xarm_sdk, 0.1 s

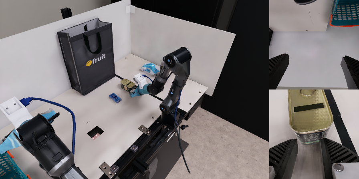R 286 -330 25, 79 -12 -60, -15 -99 -1, 31. L 210 289 320, 76 -3 -65, 2 100 -1, 96. Camera -284 332 804, 49 -57 -66, -76 -65 0
right.set_servo_cartesian([285.8, -329.9, 25.2, -179.2, -52.9, -9.4])
right.set_gripper_position(274)
left.set_servo_cartesian([209.8, 289.1, 320.3, -178.8, 49.1, 179.6])
left.set_gripper_position(850)

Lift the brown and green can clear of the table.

right.set_servo_cartesian([314.8, -333.8, 32.6, -179.2, -61.5, -9.3])
right.set_gripper_position(267)
left.set_servo_cartesian([209.8, 289.1, 320.4, -178.8, 49.1, 179.6])
